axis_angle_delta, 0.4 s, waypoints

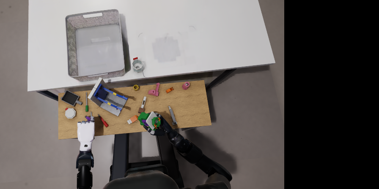R 281 -41 166, -4 75 66, 96 -15 23, 17, tips -54 92 159, -59 132 171, -48 91 112, -66 101 104, -85 106 97. L 357 220 7, 67 2 -75, 71 -31 63, 13, tips -5 99 162, -6 142 168, 13 109 112, 26 107 111, 47 108 113. Camera 208 -24 1061, 22 -3 -97, -16 -99 -1

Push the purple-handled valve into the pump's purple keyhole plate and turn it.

right position: 0.0 0.0 0.0; gripper: 0.0; thumb: 0.0 0.0 0.0; index: 0.0 -0.1 0.0; middle: 0.0 0.0 0.0
left position: -4.5 -9.0 5.5; rotation: -0.73 -0.30 -0.61 25.4; gripper: 0.0; index: 0.0 0.0 0.0
